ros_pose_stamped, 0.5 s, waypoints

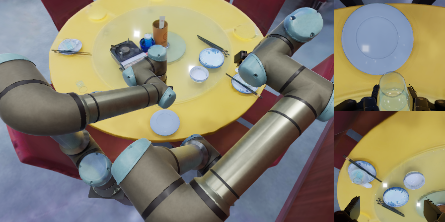R 371 -318 437, 48 -2 -88, 2 100 -1, 87. L 402 38 136, 0 0 -100, -3 100 0, 41. Camera -181 -21 979, 52 2 -86, 5 -100 1
right_pose: {position: {x: 0.3715, y: -0.3179, z: 0.4374}, orientation: {x: 0.006, y: 0.969, z: -0.009, w: 0.245}}
right_gripper: {position: 0.0873}
left_pose: {position: {x: 0.4020, y: 0.0377, z: 0.1359}, orientation: {x: 0.017, y: -1.000, z: 0.000, w: 0.002}}
left_gripper: {position: 0.0408}

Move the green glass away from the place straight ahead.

left_pose: {position: {x: 0.3484, y: 0.2045, z: 0.0819}, orientation: {x: 0.017, y: -1.000, z: 0.000, w: 0.002}}
left_gripper: {position: 0.0013}
